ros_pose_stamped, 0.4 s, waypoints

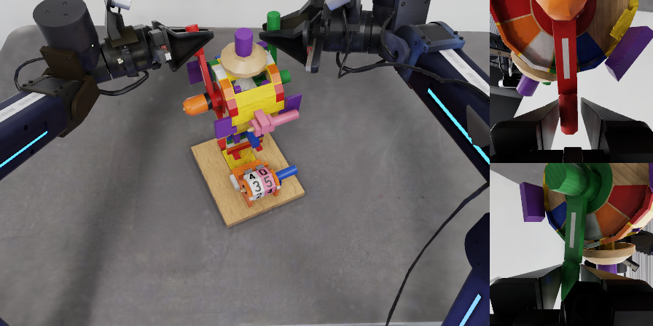R 459 -44 326, 22 96 -19, -97 24 8, 21. L 454 54 320, 41 -91 -2, 78 36 -51, 22. Camera 8 -2 700, 51 -2 -86, 0 -100 2
right_pose: {position: {x: 0.4589, y: -0.0440, z: 0.3258}, orientation: {x: -0.456, y: 0.621, z: 0.417, w: 0.482}}
right_gripper: {position: 0.0208}
left_pose: {position: {x: 0.4538, y: 0.0543, z: 0.3197}, orientation: {x: 0.217, y: 0.681, z: -0.521, w: 0.468}}
left_gripper: {position: 0.0218}

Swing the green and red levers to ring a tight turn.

right_pose: {position: {x: 0.4241, y: -0.0539, z: 0.3345}, orientation: {x: -0.545, y: 0.532, z: 0.354, w: 0.542}}
right_gripper: {position: 0.0211}
left_pose: {position: {x: 0.4501, y: 0.0516, z: 0.3280}, orientation: {x: 0.222, y: 0.672, z: -0.521, w: 0.477}}
left_gripper: {position: 0.0205}
